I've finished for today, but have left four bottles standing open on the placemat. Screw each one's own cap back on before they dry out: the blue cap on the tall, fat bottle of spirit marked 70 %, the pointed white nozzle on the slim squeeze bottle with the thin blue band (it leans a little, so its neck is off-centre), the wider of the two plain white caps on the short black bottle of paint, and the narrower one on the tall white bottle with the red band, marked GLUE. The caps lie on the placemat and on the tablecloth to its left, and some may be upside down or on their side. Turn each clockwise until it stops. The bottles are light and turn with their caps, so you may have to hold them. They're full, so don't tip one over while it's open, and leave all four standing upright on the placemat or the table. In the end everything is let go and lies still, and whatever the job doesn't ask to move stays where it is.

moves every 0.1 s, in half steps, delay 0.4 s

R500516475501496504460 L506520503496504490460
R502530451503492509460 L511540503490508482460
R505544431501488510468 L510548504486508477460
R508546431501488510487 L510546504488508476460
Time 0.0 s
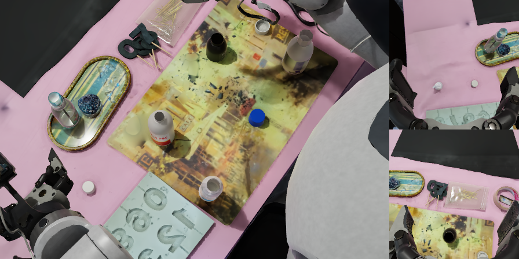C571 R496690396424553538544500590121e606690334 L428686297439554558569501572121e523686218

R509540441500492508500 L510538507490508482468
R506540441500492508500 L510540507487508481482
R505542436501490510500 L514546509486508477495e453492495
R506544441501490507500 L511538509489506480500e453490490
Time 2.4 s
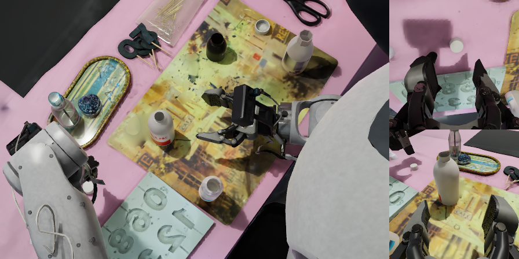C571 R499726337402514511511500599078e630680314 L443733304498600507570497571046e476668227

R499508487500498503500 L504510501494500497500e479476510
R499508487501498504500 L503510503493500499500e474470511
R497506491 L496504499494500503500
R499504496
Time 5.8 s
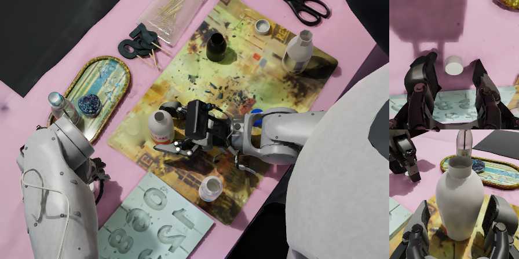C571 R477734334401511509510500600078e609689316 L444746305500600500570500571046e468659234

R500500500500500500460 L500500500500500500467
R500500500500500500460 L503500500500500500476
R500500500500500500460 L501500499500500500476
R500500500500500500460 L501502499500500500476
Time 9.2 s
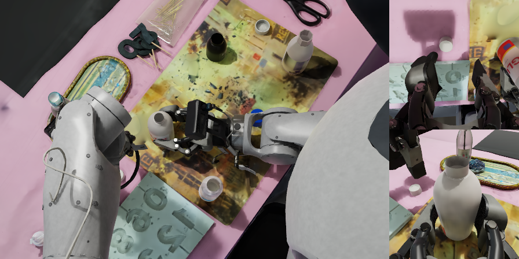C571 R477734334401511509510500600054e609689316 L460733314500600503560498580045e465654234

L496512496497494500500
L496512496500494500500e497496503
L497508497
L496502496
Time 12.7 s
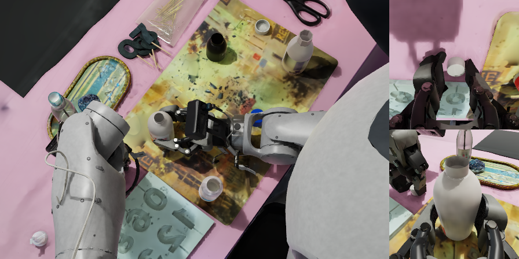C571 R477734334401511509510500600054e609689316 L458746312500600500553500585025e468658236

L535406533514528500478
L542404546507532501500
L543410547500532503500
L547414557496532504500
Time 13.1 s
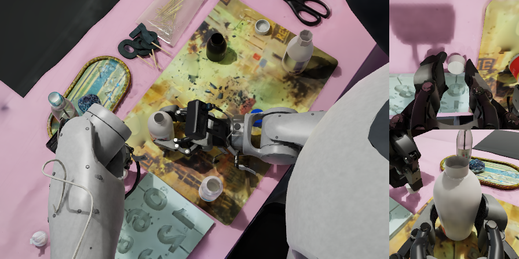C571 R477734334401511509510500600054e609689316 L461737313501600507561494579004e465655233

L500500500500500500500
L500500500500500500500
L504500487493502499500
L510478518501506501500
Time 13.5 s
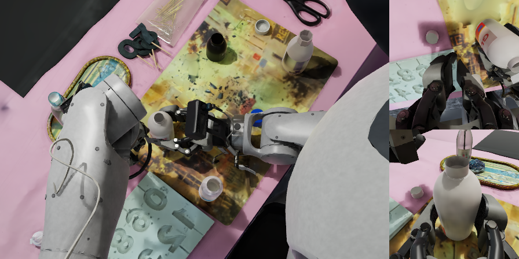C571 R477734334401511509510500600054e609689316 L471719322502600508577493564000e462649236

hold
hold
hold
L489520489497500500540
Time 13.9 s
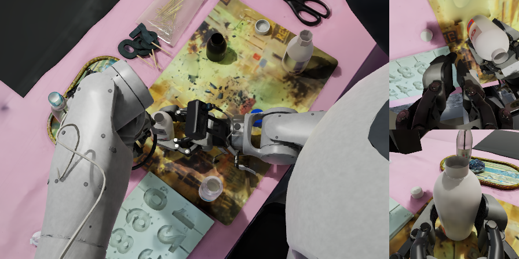C571 R477734334401511509510500600054e609689316 L471719322502600508577493564000e461647238

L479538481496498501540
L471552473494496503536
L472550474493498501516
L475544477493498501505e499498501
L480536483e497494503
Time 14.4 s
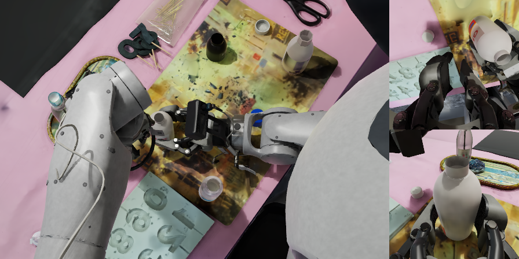C571 R477734334401511509510500600054e609689316 L469722320502600507576494564029e461647238

L485528487496500501500
L486522489
L490518493
L492516494499500501500
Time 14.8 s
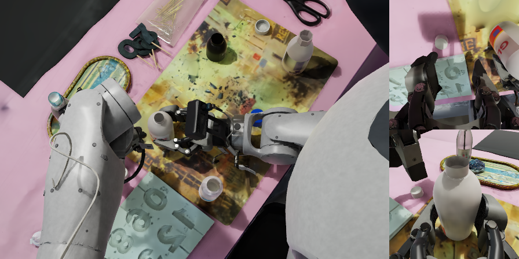C571 R477734334401511509510500600054e609689316 L464731316501600503576497565045e462649237

L493514493
L493512496
L494512494497500500500
L494514494e499494507
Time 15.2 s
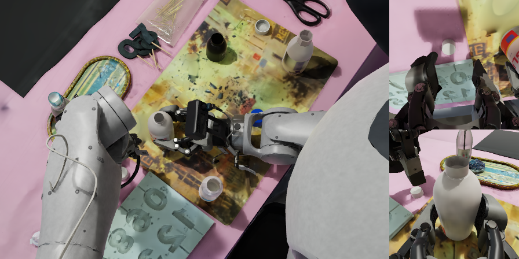C571 R477734334401511509510500600054e609689316 L461735314500600501575499566045e462649237

L497508497
hold
hold
hold
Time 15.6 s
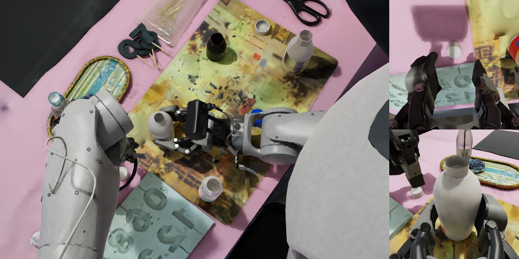C571 R477734334401511509510500600054e609689316 L460737313500600500575500566045e462649237

hold
L500516500
L500528500
L504532499
L504526499
L503522500
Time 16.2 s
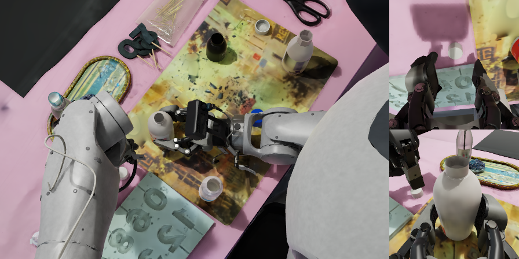C571 R477734334401511509510500600054e609689316 L459738313499600500575500566045e462649238

L501518499
L503516500
L503516500
L503516500
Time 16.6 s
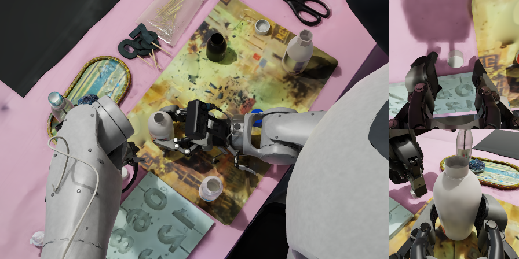C571 R477734334401511509510500600054e609689316 L460743313500600500575500566045e464651239

L501512499
L500506500
hold
hold
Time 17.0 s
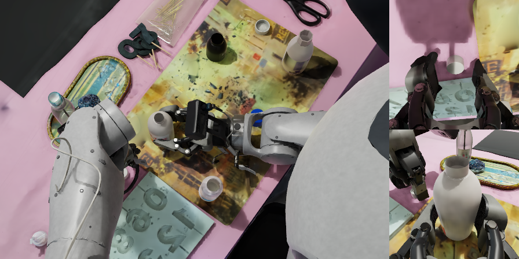C571 R477734334401511509510500600054e609689316 L460746313500600500575500566045e464652240

hold
L500500500500500500460
L501500499500500500460
L503500500500500500468
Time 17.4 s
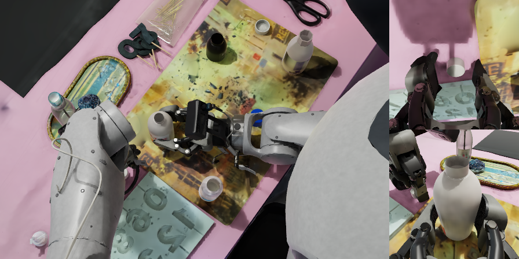C571 R477734334401511509510500600054e609689316 L460747313500600500575500566045e465653240

L503500500500500500476
L500500500500500500476
L500500500500500500476
hold
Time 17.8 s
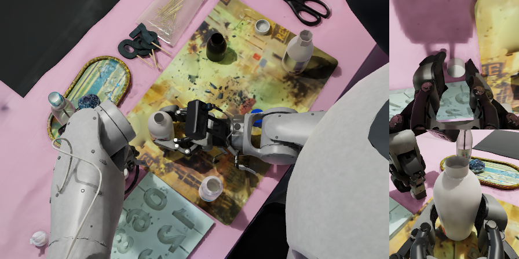C571 R477734334401511509510500600054e609689316 L460747313500600500575500566025e465653240

hold
L500492500
L500484500
L499486501
L496492501
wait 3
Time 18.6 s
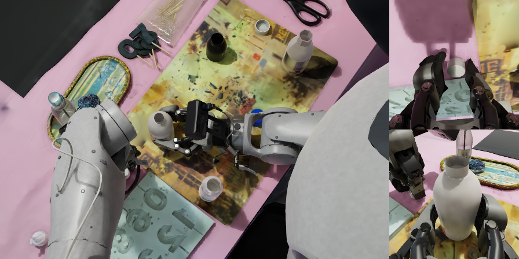C571 R477734334401511509510500600054e609689316 L460745313500600500575500566025e464652239

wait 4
L507474507506502503490
L513448513510506504490
L521422524511512506490
L528412529510512504490
L536408537507514501490
L536410540501516499490
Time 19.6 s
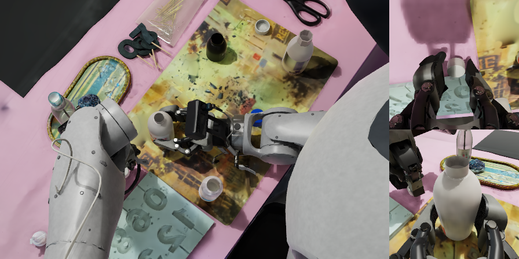C571 R477734334401511509510500600054e609689316 L462740314499600503576499565025e463650238

L545416551499516499490
L550424557496516499490
L545454549494514500490
L528480534496508501490
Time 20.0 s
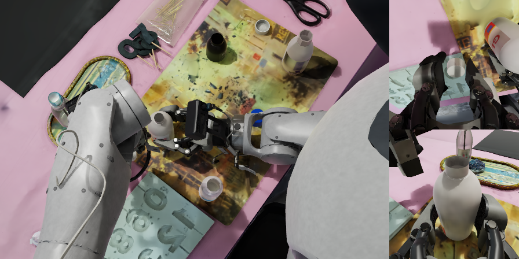C571 R477734334401511509510500600054e609689316 L468723320498600506582498557025e460644240

L520494520494504500490e504470538
L515496519e502466534
L507496516497504503490
L507498510
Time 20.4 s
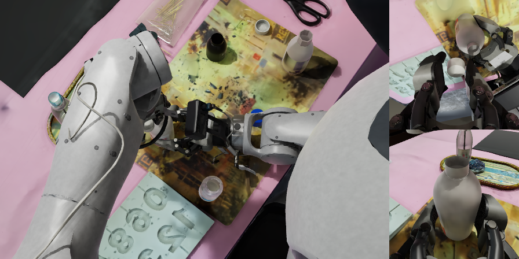C571 R477734334401511509510500600054e609689316 L477712329499600504586499550025e460637250

L508498509497504500490
L510498510e504474521
L510498510e503470523
L503498509497502503490
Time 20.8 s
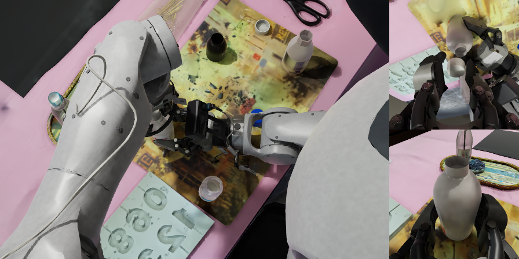C571 R477734334401511509510500600054e609689316 L479711332500600502587499549025e461633256

L501500504
hold
hold
hold
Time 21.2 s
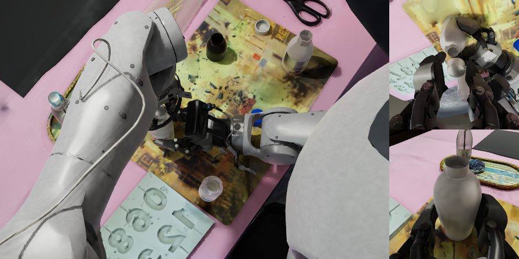C571 R477734334401511509510500600054e609689316 L481710334500600501588500547025e461630259

L497512497
L494522497
L494526497
L494526497
L496524499e501498504
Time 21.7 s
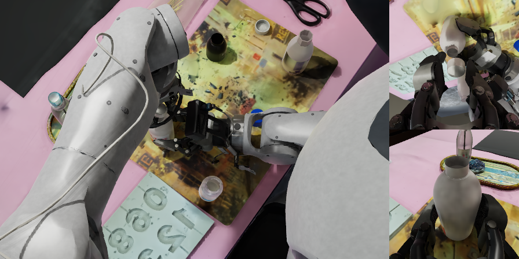C571 R477734334401511509510500600054e609689316 L481711334500600500588500547025e462630260

L497520497e500492506
L496516499
L499516501
L500514500500524500490
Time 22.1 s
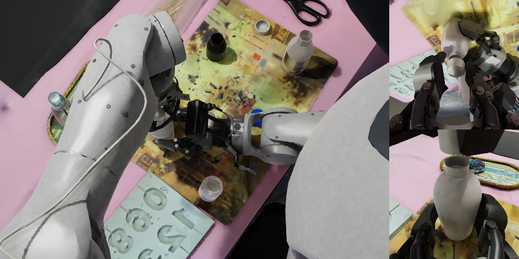C571 R477734334401511509510500600054e609689316 L480716334500600500588500547025e462631260

L500512500500548500490
L500508500500556500490
L499508499499556501490
L499508499499556501490
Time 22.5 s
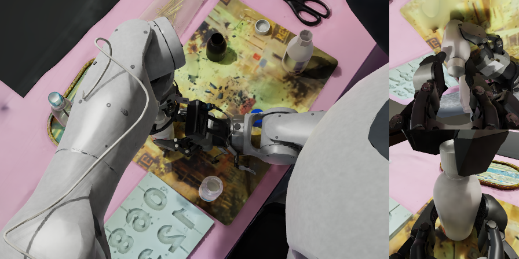C571 R477734334401511510510500600054e609689316 L480718334500600500591500541025e462630261

L499504499501556501490
L499504499501556501490
L499506499499556501490
L499504499499556501490
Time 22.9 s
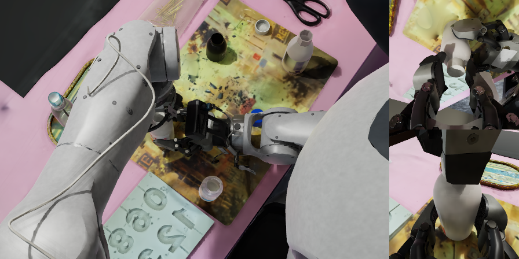C571 R477734334401511510510500600054e609689316 L481719334501600500600499500025e463628262

L499504499501556501490
L499508499501556501490
L499508499499556501490
L499504499499556501490
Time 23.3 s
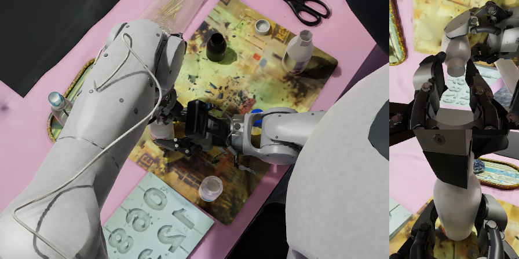C571 R477734334401511510510500600054e609689316 L481719334501600500591499459025e463625263

L499500499501556501490
L500500500500500500490
L500500500500500500490
L500500500500514500490
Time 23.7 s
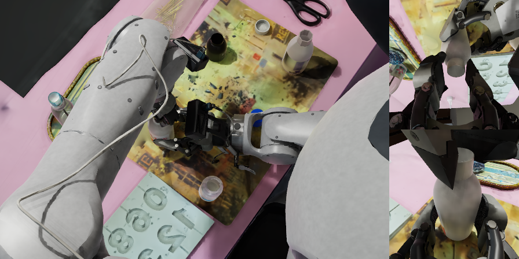C571 R477734334401511510510500600054e609689316 L481719334501600500567499425026e463623265

L500500500500508500490
hold
L500500500500516500490
L500504500501532501490
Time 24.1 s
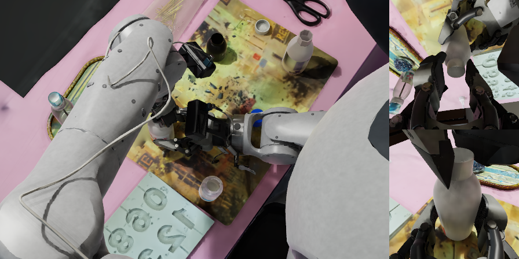C571 R477734334401511510510500600054e609689316 L481719334501600500559500419025e463622265

L500500500500500500490
L500500500500500500490
L500500500500508500490
hold
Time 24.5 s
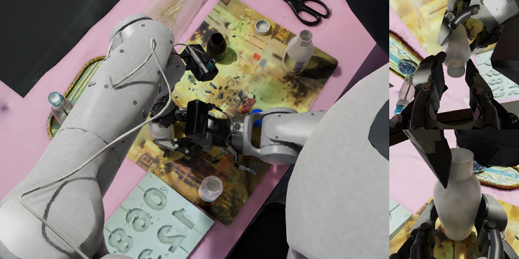C571 R477734334401511510510500600054e609689316 L481719334501600500549500413025e463622265

hold
hold
R500500500500500500524 L500500500500500500527
R500500500500500500524 L499500501500500500527
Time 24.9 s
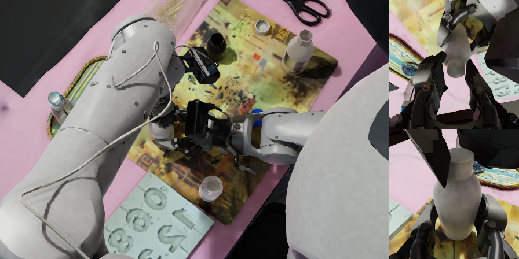C571 R477734334401511510510500600054e609689316 L481719334501600500549499413025e463622265

R503500500500500500521 L497500500500500500522
R503500500500500500505 L496500499500500500505
R523494497501494499500 L475500483500486497500
R541490496504486499500 L452500468501472496500
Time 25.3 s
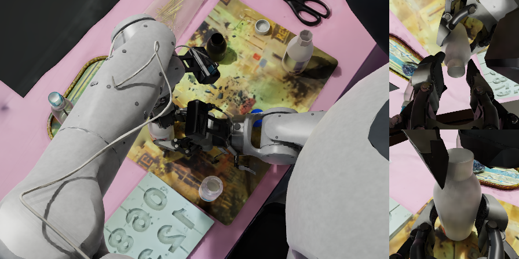C571 R477734334401511510510500600072e609689316 L481719334501600500549500413045e463622265

R554490503503482497500 L440504455500468497500
R556490509500480497500 L444508451499470499500
R545490512501484499500 L457508459499476499500
R545492509500484500500 L458510457499474499500
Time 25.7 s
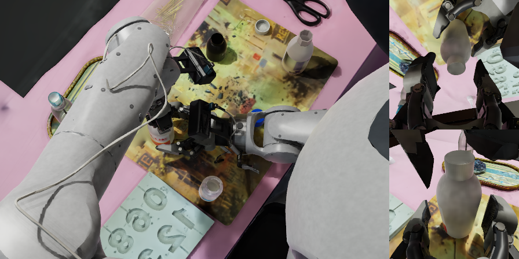C571 R481732333401511505504499600076e613688318 L477719331502600501557500418050e461622261

R551490503497482500500 L455514451499472499500
R547494505499486499500 L458514454497476500500
R547494499500488500500 L458514454497474500500
R550492493499488501500 L455514451500470500500e489516449
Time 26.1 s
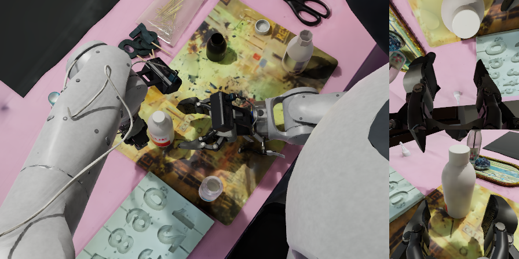C571 R490730334401511491491500600076e621686324 L467720323502600501572499430050e457621252

R545496495499490499500 L458514454499474501500e492518452
R545498489500490497500 L464514457499476499500
R548496484500488500500 L459512456500472500500
R543500484500490500500 L458512457500474500500
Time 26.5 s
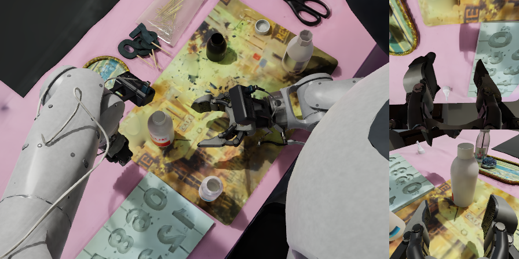C571 R499728333402511481481501598076e628683329 L457723314501600501584499446050e455622245

R540504481503492500500 L461514457500476500500
R541502474503490500500 L454516453500472500500
R537504475501492499500 L458514454497474500500
R531506469503492500500 L458514454497474500500
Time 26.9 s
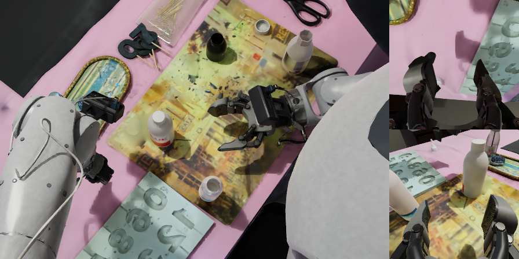C571 R508727330404511474474501597076e634679332 L449725305500600501592500461050e454624236

R532506461504494501500 L454514453500470500500e502518462
R527508465 L457512456500474500500e503518463
R523508461503496500500 L459512459500474500500
R516508459506498500500 L459512459500474500500
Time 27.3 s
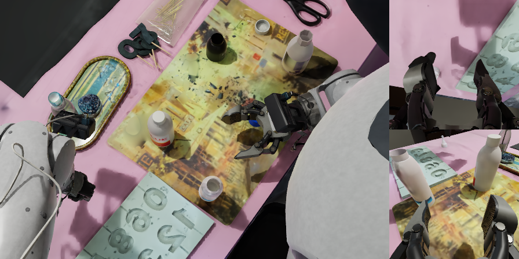C571 R514727325406511469468499595076e639676333 L440728297500600500597500478050e454625230

R515508461506498500500 L458514457500474500500
R509504475 L476508476500484500500
R506504480501500501500 L483508483500488500500
R506504480 L485508484501488499500
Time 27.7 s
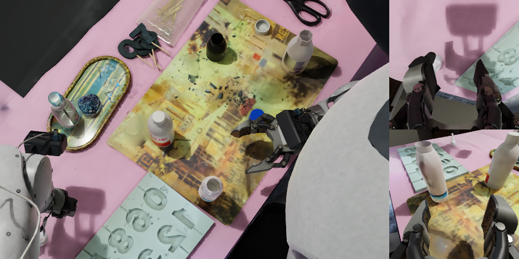C571 R519729317406512467466495594076e641674332 L431730288499600500600501497050e454627225

R507508479503502500500 L480510480501486499500
R506506483 L483508483500488500500
R504506484 L487508487500492500500
R503504489500500500500 L490506490501494499500
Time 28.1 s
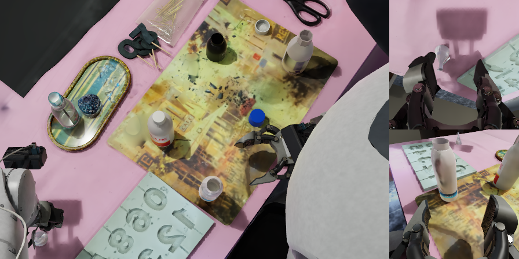C571 R520730312407511466465493594076e642673330 L427732284499600500600501506050e455628222

R504504490 L492506489501492499500
R504504490503500500500 L492504489500492500500
R503506489 L492506491500492500500
R503504492 L494504494
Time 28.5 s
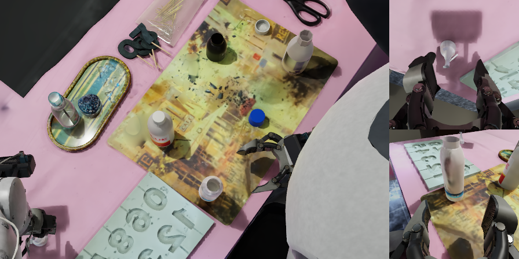C571 R521730309406511467466492594076e642673329 L424733281499600500599501512050e455629221

R501502496 L497502497
hold
hold
hold
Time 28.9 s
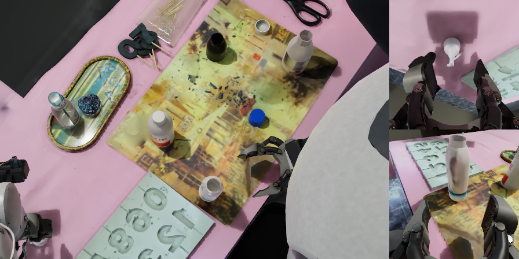C571 R522731308406512467466490593076e642673328 L422734279499600499599501516050e455629221

R472508491500500500492 L500518500
R448512484500500500492 L499534499
R438508482500500500495 L501540499
R459504490 L500526497
R468502493 L500522497
R469506491 L500522497500500497500
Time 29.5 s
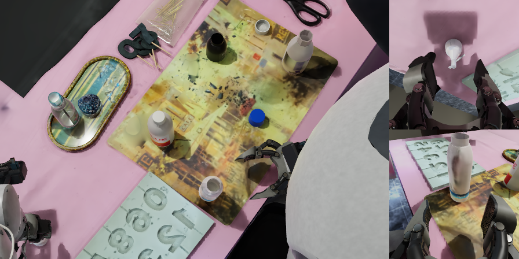C571 R517732306406512467466490593070e640675327 L422737280499600501598501517050e455631221

R469504491 L503522497
R473504493 L500518497
R480504494 L501514499
R483504494 L501512499
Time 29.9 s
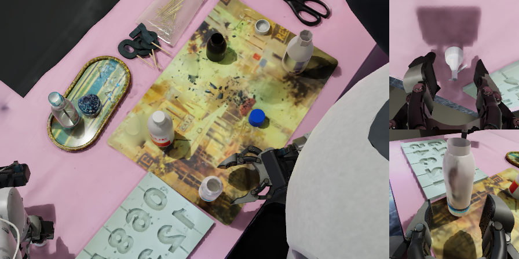C571 R510733304406512467466490593069e634679325 L422742280500600500599500517050e456633224

R484504496 L501510499
R483504497 L501510499
R484502496 L501512499
R487502496 L501510499
